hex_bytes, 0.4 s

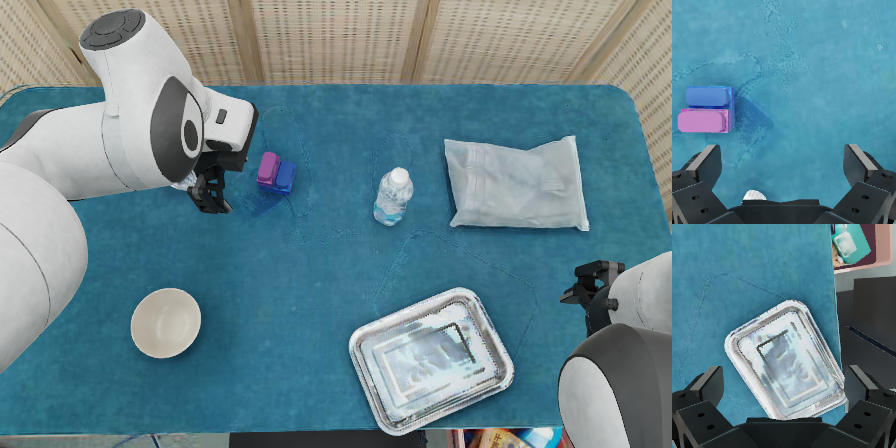R 288 577 77, -1 100 0, -13 0 -99, 85. L -159 692 337, 18 98 -4, -19 0 -98, 85. Camera 877, 1 93 36, 100 -1 0

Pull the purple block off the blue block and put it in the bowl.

8008008008008008000057B961294E7F386F84D003
